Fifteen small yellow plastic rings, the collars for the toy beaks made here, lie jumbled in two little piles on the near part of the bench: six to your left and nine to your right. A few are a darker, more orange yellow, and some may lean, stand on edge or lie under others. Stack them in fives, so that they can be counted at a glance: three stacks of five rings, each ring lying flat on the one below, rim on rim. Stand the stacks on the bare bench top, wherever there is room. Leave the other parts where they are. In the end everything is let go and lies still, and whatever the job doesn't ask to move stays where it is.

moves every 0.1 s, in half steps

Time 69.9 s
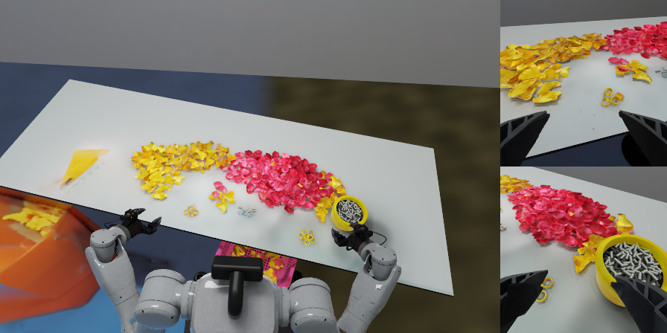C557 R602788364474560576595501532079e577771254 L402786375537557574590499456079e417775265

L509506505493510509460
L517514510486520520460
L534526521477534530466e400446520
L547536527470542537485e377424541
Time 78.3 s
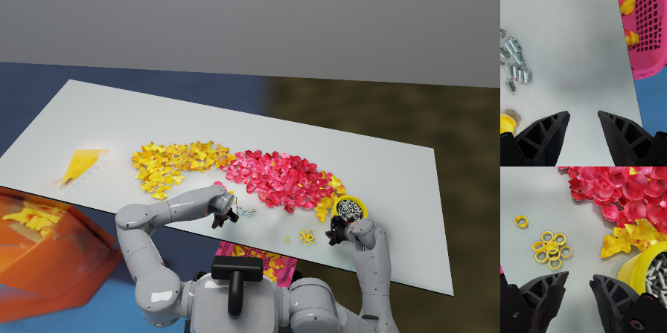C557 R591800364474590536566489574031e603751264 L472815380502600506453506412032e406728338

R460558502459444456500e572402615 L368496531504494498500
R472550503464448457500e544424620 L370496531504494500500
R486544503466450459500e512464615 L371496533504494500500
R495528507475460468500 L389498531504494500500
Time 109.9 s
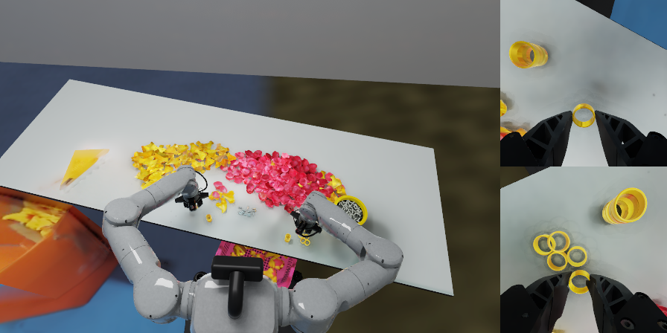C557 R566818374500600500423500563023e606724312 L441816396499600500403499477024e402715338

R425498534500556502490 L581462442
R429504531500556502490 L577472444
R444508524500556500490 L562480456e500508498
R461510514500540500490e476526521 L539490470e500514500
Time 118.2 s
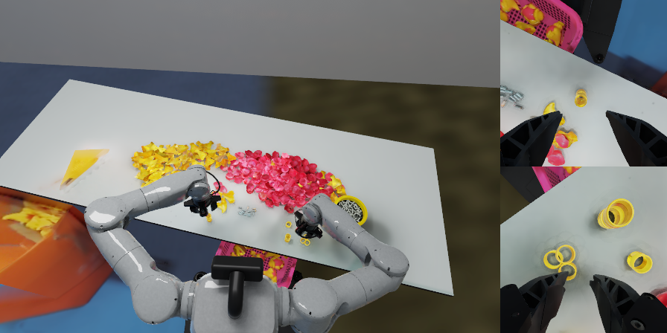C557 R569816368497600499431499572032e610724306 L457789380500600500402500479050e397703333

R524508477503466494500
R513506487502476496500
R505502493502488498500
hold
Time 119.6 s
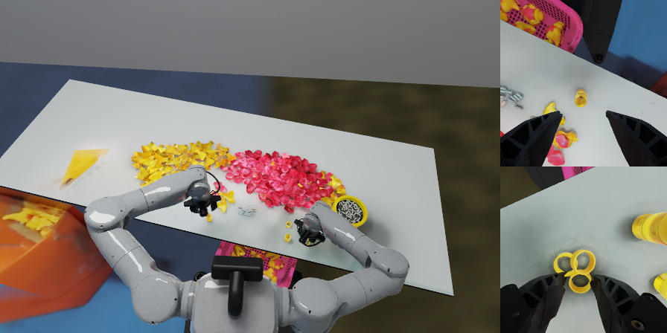C557 R572824365500600500421500561028e610725304 L457789380500600500402500479050e397703333

R500502502500500500484
R500482500500500500491
R500464500500500500492
R480460518500508500492
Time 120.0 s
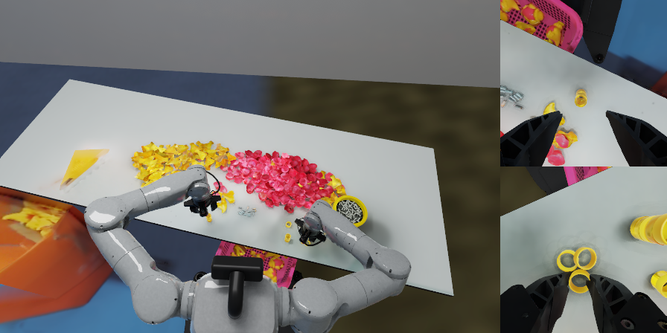C557 R571820365501600499422501562024e610725305 L457789380500600500402500479050e397703333

R461468534502516500492
R435476553502526502490
R424482560500534502490
R425488558502534502490
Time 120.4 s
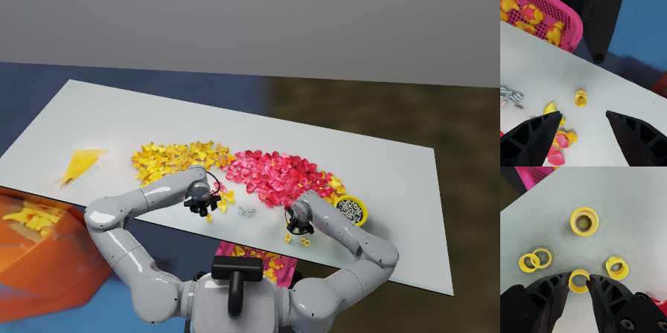C557 R559816374500600500436501577023e605727314 L457789380500600500402500479050e397703333

R439492548502534502490
R461498530500526500490
R474502519500516500490
R487502509500508502490
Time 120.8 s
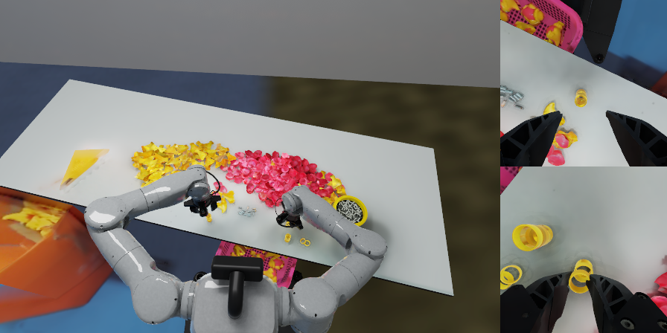C557 R552816379500600500450500586023e599730320 L457789380500600500402500479050e397703333

R494500505
hold
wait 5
R500506500
R498514500
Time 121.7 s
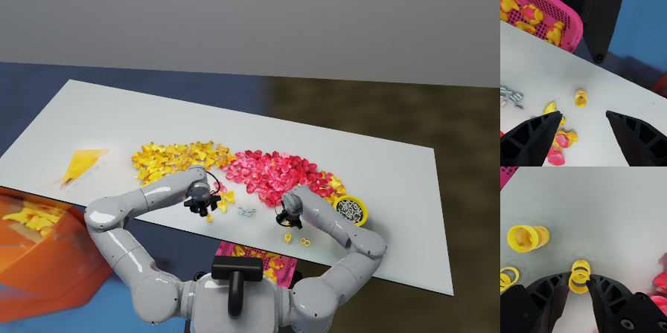C557 R552817380499600500450499587023e599730321 L457789380500600500402500479050e397703333

R498514498
R500512498
R502506498
R502504498e499492506
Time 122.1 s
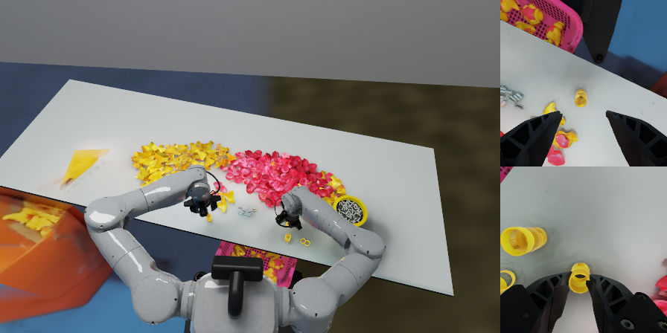C557 R552818380499600500450499587023e598731321 L457789380500600500402500479050e397703333

hold
hold
hold
hold
hold
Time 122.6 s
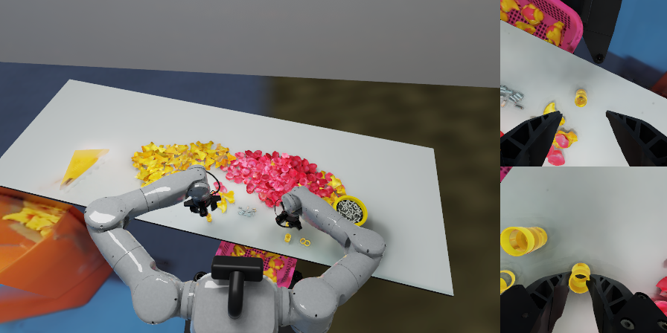C557 R552819380499600500450499587023e598730321 L457789380500600500402500479050e397703333

R500500500500500498514
R500500500500500498514
R500496500500500500510
R500494500
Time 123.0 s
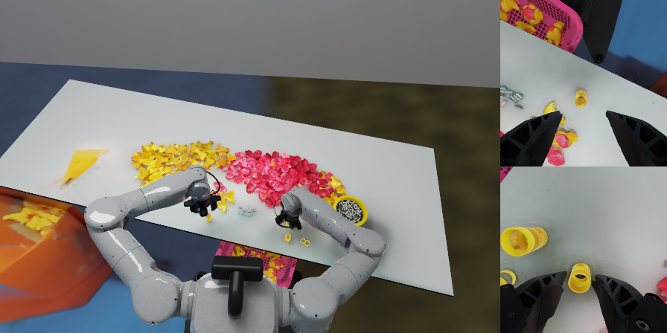C557 R552818380500600500450500587036e599729321 L457789380500600500402500479050e397703333

R500476500
R500458500
R515464486498510496495e514472495
R529480467495520492495e517474488
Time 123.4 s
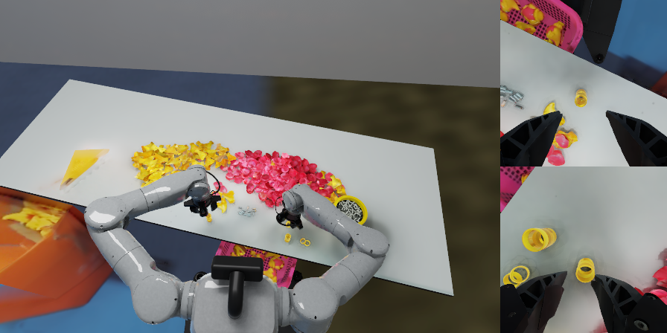C557 R554813377502600499455502589033e600726320 L457789380500600500402500479050e397703333

R549498445489532489500
R555508432487540487500
R552514436484542485500
R541516444484542485500
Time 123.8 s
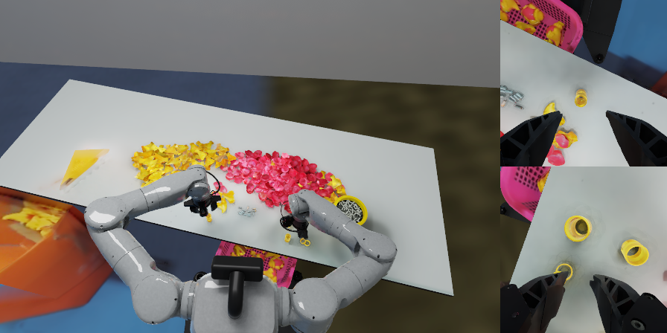C557 R563814367508599489479512597032e604725316 L457789380500600500402500479050e397703333

R525514465489532489500
R516514478491520493500e497488508
R507508489496510496500e497486508
R506500501
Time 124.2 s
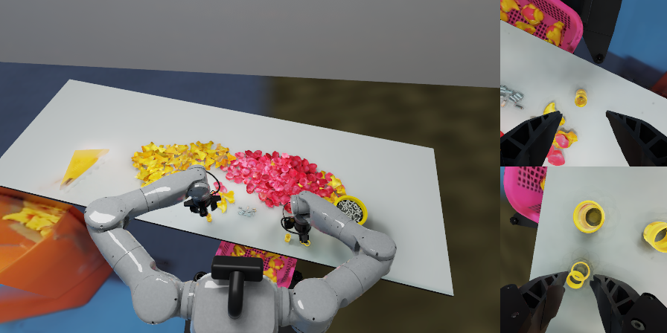C557 R567816361512598482496519598032e604723317 L457789380500600500402500479050e397703333

hold
hold
hold
R500512496506512499500
R501522492512524499500
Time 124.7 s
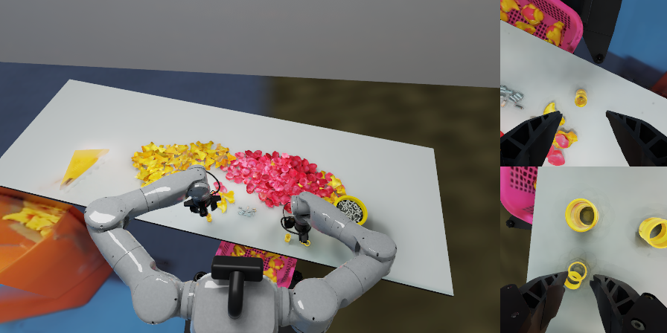C557 R567817362512598485503515599032e604724316 L457789380500600500402500479050e397703333

R503528486506516501500
R501528490
R501520494
R500512498
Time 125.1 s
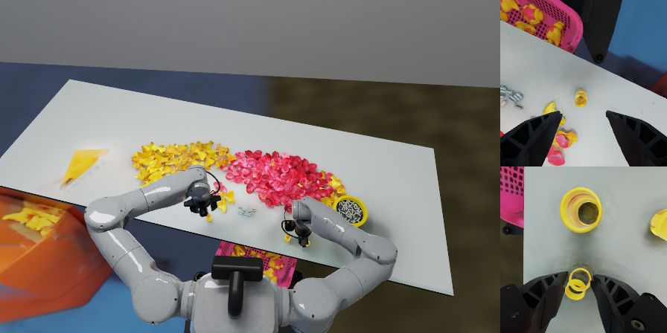C557 R568822360510598486507514599032e605726314 L457789380500600500402500479050e397703333

R498504500500500500484
R498502500500500500484
R498482500500500500491
R500464500500500500492e506474499
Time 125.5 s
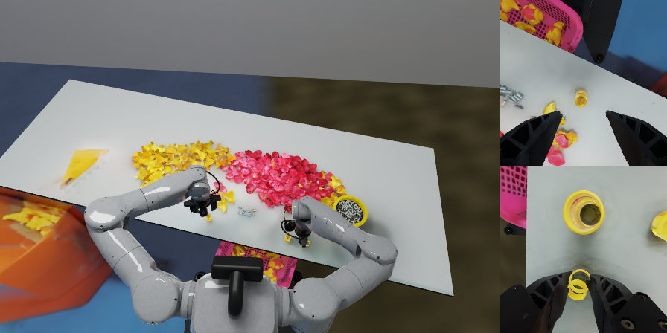C557 R567820360510598485507514599024e605725314 L457789380500600500402500479050e397703333

R486458522505498510492e506474499
R474462541508498519493
R456468565511498531490
R446472580514498539490
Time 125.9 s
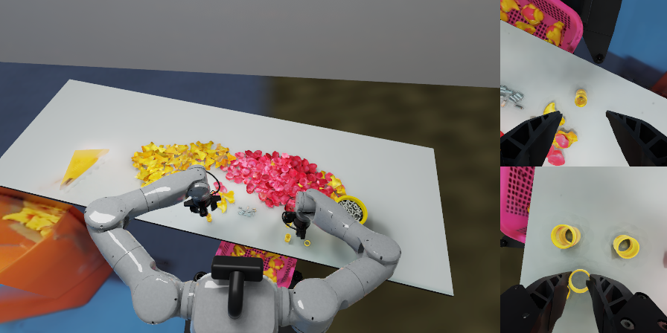C557 R561814367497599489504511599023e606723314 L457789380500600500402500479050e397703333

R449484573516498541490
R456494561514498541490
R475508535509500531490
R492514519506502519490
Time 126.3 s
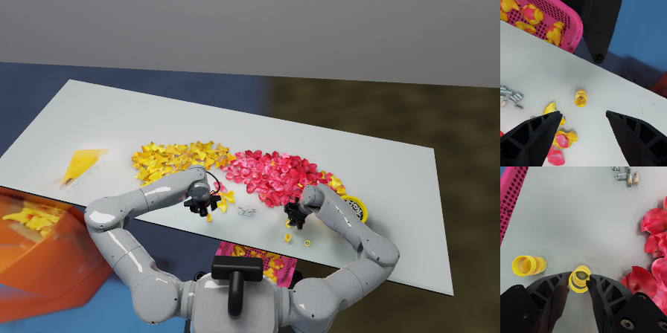C557 R552812379470595499500501600023e605725314 L457789380500600500402500479050e397703333

R498510504503500510490
R502504502
hold
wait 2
R500504500
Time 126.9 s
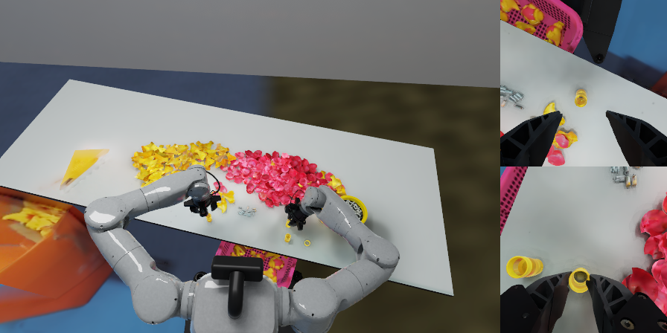C557 R551814380466594500500500600023e605727313 L457789380500600500402500479050e397703333

R502512500
R502514500
R500512498
R498506498
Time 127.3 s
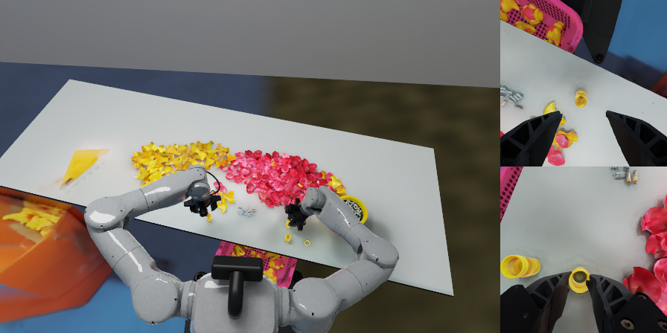C557 R552815380465594501500499600023e605727313 L457789380500600500402500479050e397703333

R500504498
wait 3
R500502498
hold
hold
R500500498498500500514
R500500498498500500514
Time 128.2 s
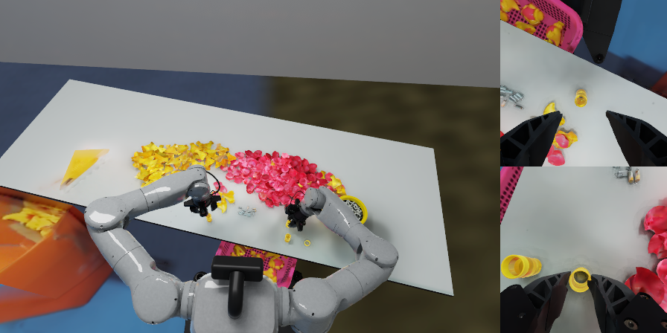C557 R552816380466594500500500600031e605727313 L457789380500600500402500479050e397703333

R500496500500500500510
R498492500
R502474500
R506458499
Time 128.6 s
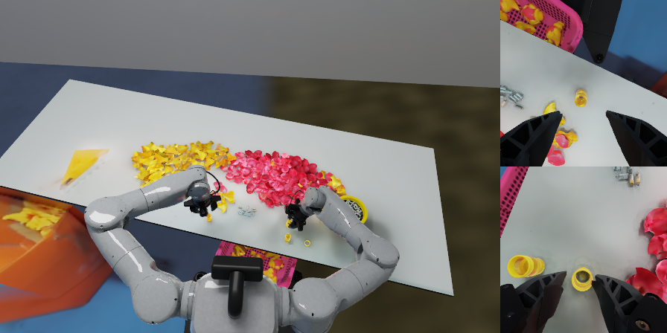C557 R552814379466594499500501600036e605727313 L457789380500600500402500479050e397703333

R524468481501498492495
R540486460503496486495
R561508431502492476500
R574520418501490470500
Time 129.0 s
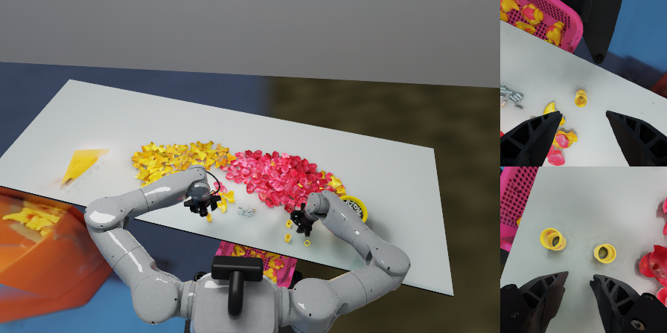C557 R562812370479598500495499600032e610722306 L457789380500600500402500479050e397703333

R563524423499488470500
R552522436499488470500
R530516459500492478500
R515514474501494486500
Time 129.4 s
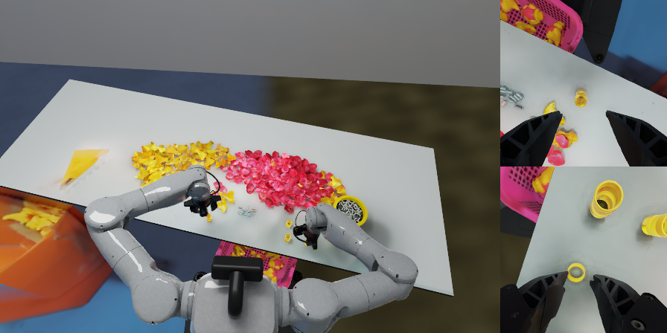C557 R571816359498600500488500599032e613721300 L457789380500600500402500479050e397703333

R507506487501496492500
R501502492
Re500508496
hold
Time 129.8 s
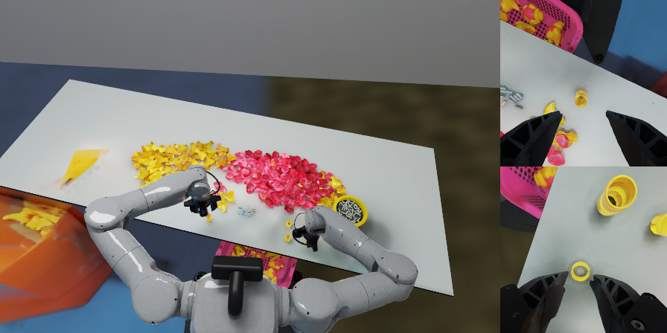C557 R572817358500600500486500599032e613721300 L457789380500600500402500479050e397703333

hold
hold
hold
hold
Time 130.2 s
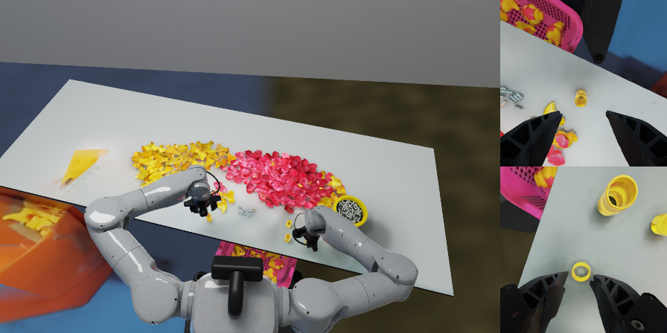C557 R572817358500600500487500599032e613722299 L457789380500600500402500479050e397703333

hold
hold
R502512502
R502524502
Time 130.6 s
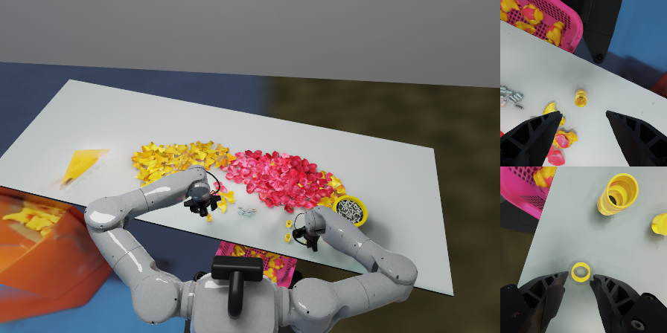C557 R572818358500600500487500599032e613722299 L457789380500600500402500479050e397703333

R502530500
R500532498
R500524498
R500514498
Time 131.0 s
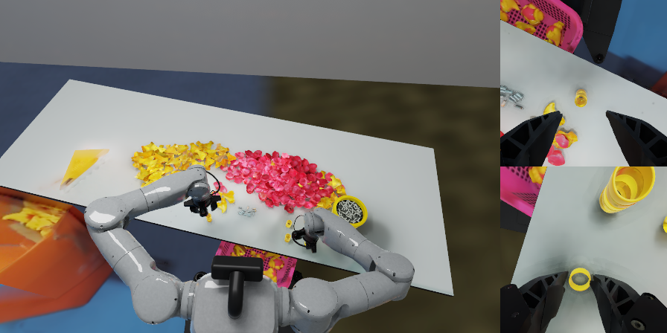C557 R572823358500600500487500599032e612724301 L457789380500600500402500479050e397703333

R500508500500500500484
R500504500500500500484
R500486500498500500491
R500466500498500500493
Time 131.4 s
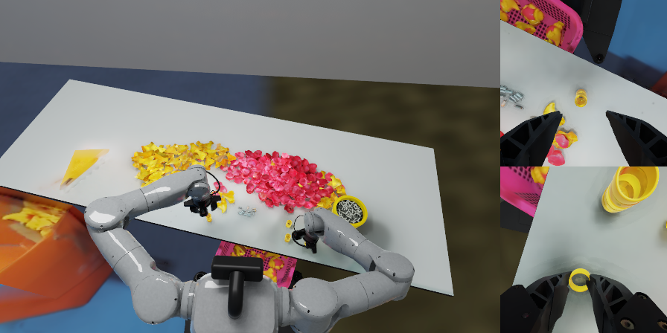C557 R572823358500600499487501599023e612724301 L457789380500600500402500479050e397703333

R480458524502500502493
R460460546502500502493
R435464571
R422464588
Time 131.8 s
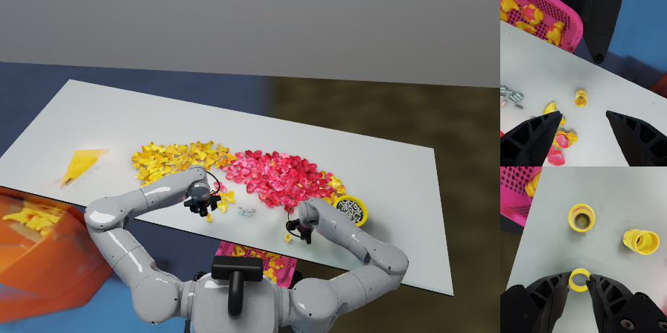C557 R564814367500600499487501599023e608724309 L457789380500600500402500479050e397703333

R426472582
R437480569
R458492544
R473498531
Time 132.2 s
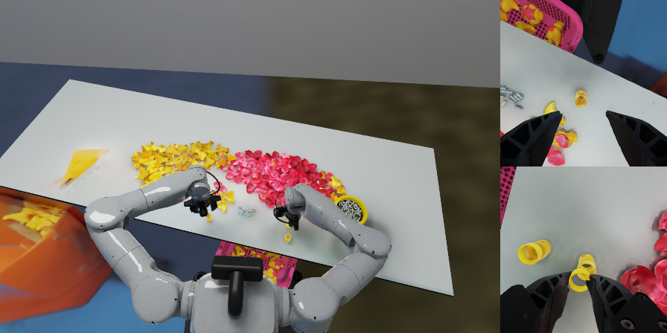C557 R553811379500600500487500599023e601726320 L457789380500600500402500479050e397703333

R489500513
R494498505
hold
hold
R500506502
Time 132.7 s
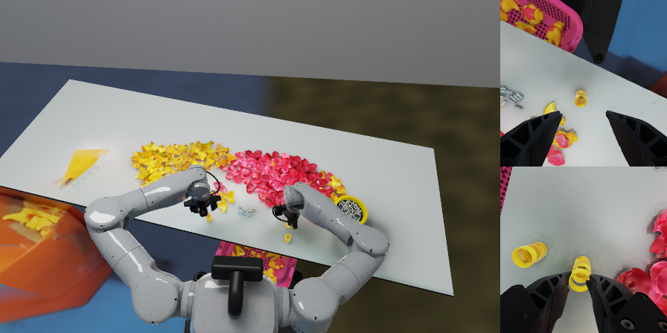C557 R552811380500600500487500599023e599726322 L457789380500600500402500479050e397703333

R500512502
R500514500
R500512498
R500508498
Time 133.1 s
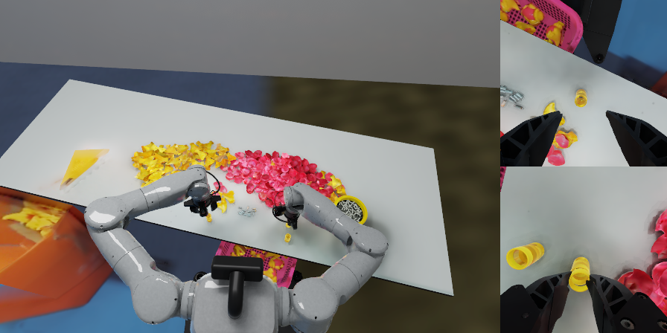C557 R552813380500600500487500599023e599727322 L457789380500600500402500479050e397703333

R500504498
hold
hold
R500502500500500500514
R500502500500500500514
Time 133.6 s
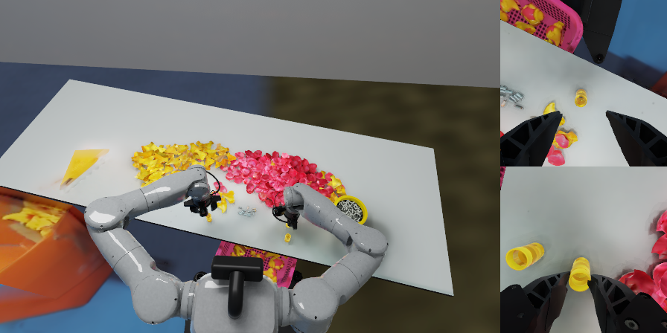C557 R552813380500600500487500599031e599727322 L457789380500600500402500479050e397703333

R500498500500500500509
R500494500
R500476500
R500458500
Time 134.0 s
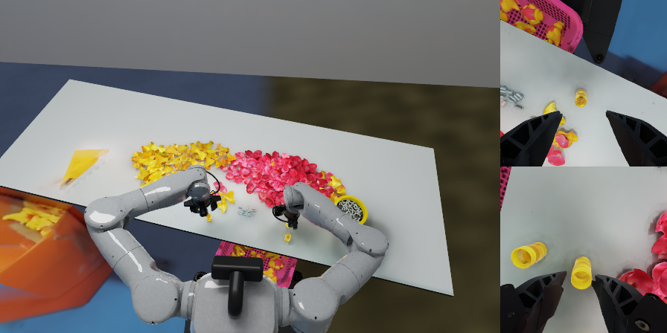C557 R552812380500600499487501599036e599726322 L457789380500600500402500479050e397703333

R500440498502500500495
R499430494502500500495
R499422488502500500515e517454490
R498418484502502502518e517448488
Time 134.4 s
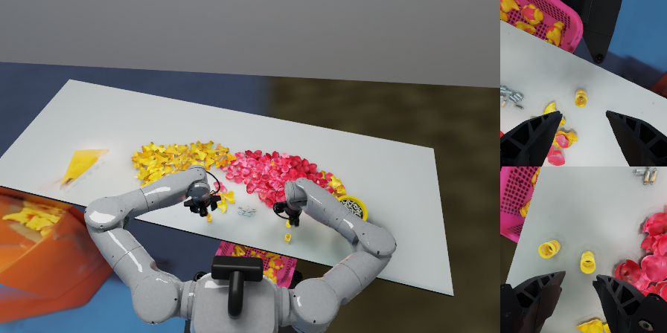C557 R551798377499600499487501599043e602719320 L457789380500600500402500479050e397703333

R503432486502500500511
R503450490
R501476494
R500490500
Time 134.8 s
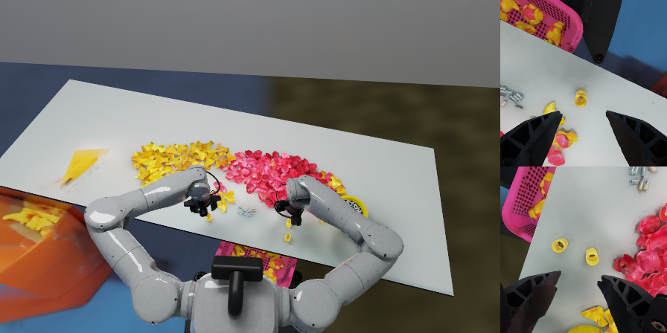C557 R552790375500600500487500599049e604714318 L457789380500600500402500479050e397703333

hold
hold
hold
hold
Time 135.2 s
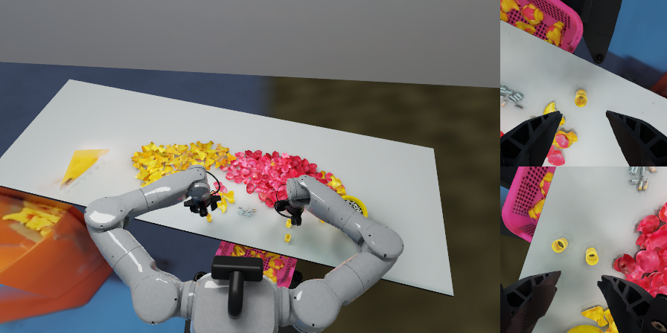C557 R552790375500600500487500599049e604714318 L457789380500600500402500479050e397703333

hold
hold
hold
hold
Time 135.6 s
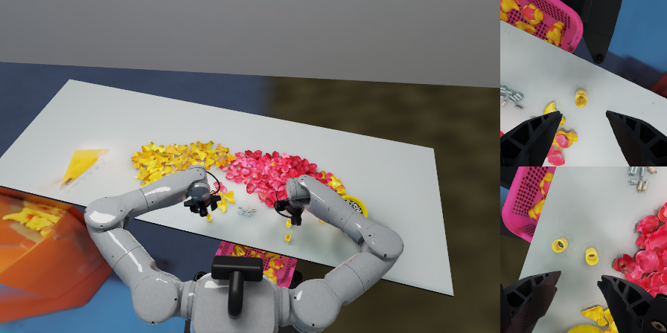C557 R552789375500600500487500599049e604714318 L457789380500600500402500479050e397703333

hold
hold
hold
hold
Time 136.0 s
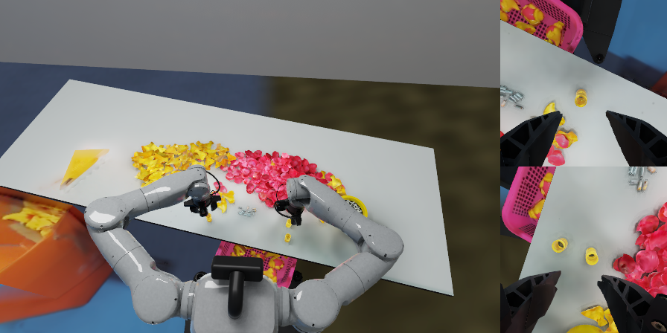C557 R552789375500600500487500599049e604714318 L457789380500600500402500479050e397703333

done
